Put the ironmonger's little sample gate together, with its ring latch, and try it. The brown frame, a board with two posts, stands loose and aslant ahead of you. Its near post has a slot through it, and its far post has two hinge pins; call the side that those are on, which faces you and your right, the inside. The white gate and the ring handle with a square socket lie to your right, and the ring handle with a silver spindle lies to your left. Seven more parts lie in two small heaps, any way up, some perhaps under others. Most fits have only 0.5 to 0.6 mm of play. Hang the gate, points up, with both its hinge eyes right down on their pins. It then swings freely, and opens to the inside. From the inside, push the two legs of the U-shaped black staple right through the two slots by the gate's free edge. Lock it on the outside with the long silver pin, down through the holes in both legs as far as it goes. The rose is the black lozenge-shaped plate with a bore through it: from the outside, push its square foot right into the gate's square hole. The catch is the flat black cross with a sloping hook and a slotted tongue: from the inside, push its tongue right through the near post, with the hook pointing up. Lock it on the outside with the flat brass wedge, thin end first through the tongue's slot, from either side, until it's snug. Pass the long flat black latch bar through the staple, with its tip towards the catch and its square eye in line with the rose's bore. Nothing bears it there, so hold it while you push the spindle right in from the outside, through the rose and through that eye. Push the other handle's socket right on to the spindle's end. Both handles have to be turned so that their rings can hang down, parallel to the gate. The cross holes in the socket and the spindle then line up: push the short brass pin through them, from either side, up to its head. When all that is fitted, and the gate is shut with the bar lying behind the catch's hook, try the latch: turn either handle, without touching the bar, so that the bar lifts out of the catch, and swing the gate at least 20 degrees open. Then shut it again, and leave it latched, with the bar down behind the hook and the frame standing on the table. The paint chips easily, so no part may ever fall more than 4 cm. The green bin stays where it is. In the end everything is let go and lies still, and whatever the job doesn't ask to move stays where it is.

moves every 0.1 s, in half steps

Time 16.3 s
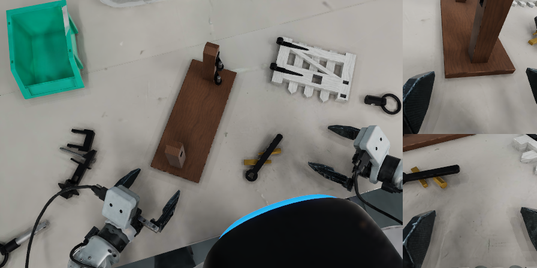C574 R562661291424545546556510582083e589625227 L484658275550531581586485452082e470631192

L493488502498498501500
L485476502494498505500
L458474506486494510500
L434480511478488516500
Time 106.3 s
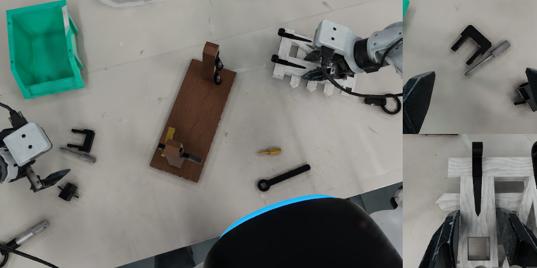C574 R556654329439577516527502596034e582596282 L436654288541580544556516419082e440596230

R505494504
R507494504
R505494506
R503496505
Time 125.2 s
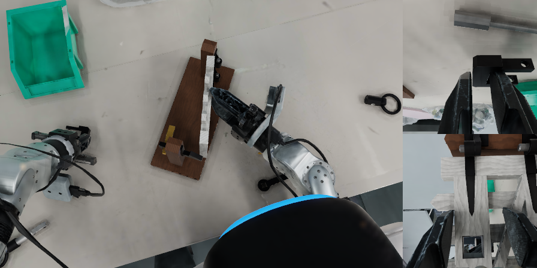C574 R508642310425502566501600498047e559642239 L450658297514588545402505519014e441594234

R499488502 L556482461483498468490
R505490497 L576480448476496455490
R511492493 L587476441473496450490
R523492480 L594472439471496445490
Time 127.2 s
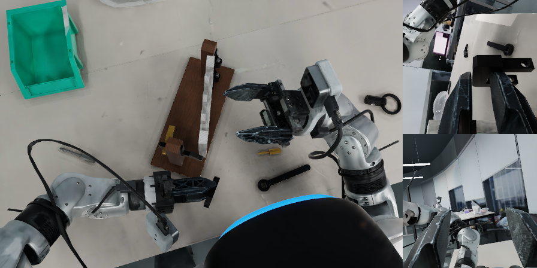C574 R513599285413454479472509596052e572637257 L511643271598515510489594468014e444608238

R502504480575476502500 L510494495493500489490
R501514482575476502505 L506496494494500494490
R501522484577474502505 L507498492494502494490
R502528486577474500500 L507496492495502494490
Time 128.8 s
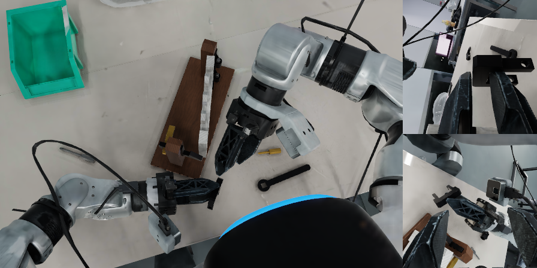C574 R513622274467568434446429455056e564597291 L512642271599511509493594466014e444609238

R494542500581468510500
R493538502572474509500
R486532504564478511500
R484524506549484511500
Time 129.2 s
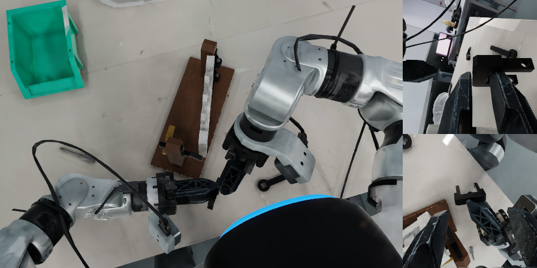C574 R514630271476588459460453421056e564597291 L512642271599511509493594466014e444609238

R484520506537490509500e493494502
R483516507525496508500e496492501
R483518507515500507500
R483508507506502506500
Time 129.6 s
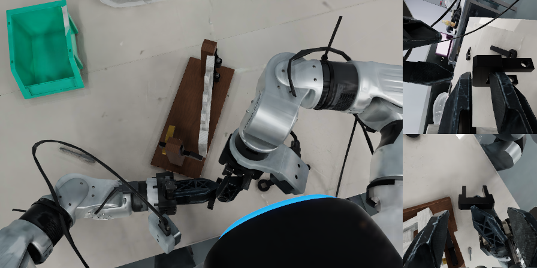C574 R513635270476592469465462414056e563598291 L512642271599511509493594466014e444609238

R487498509505504506500
R488490511505504506500
R488490511505504506500
R488490511503504505500
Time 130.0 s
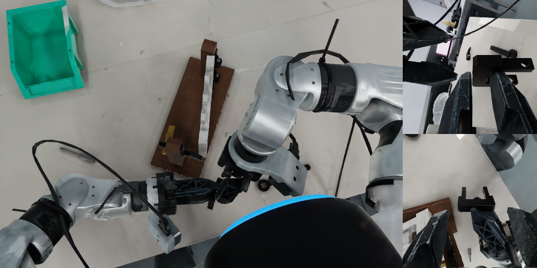C574 R513635270476592469465463414056e563598291 L512642271599511509493594466014e444609238

R488488511503504505500
R489490509503504505500
R492492506
R497496503
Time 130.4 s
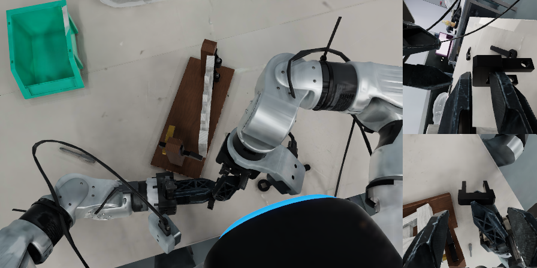C574 R512634271474592471465463414056e562598291 L512642271599511509493594466014e444609238

hold
hold
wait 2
R495512496
R490522493502500501500
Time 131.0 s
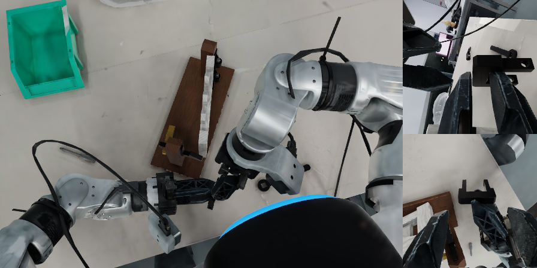C574 R511635271474592471464463414056e562599291 L512642271599511509493594466014e444609238

R490526493
R492524493
R494520494
R494518492
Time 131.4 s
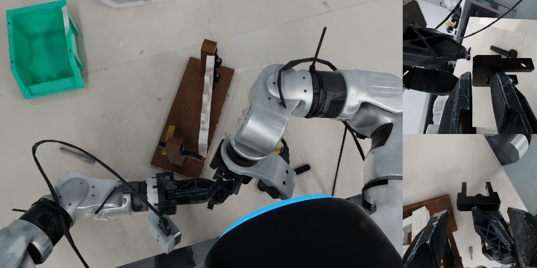C574 R509639270473592472464464414056e561602291 L512642271599511509493594466014e444609238

R497514495
R498514493
R496514493
R496510493
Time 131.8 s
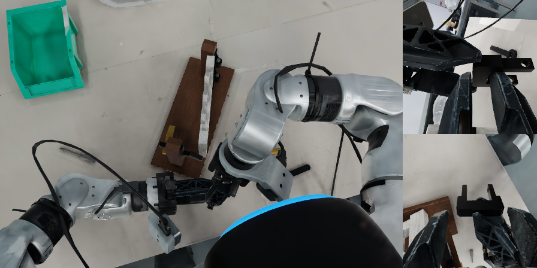C574 R509641269473592472464464414056e560604290 L512642271599511509493594466014e444609238

R497506495
R499506496
R500506494
R499504496
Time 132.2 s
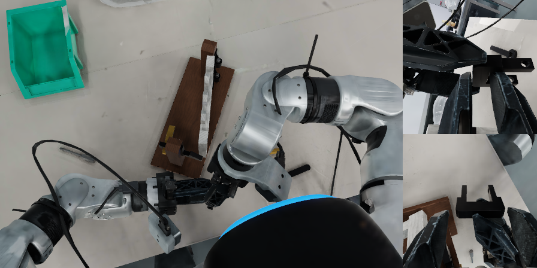C574 R508642269473592473464464414056e560605290 L512642271599511509493594466014e444609238

R501502496500500500460
R501502496500500500460
R501502496501500498460
R502502499501500498460
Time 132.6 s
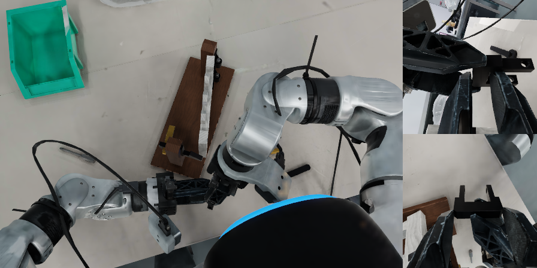C574 R508642268473592472464463414045e560605290 L512642270599511509493594466014e444609238

R502502499501500498460
hold
hold
hold
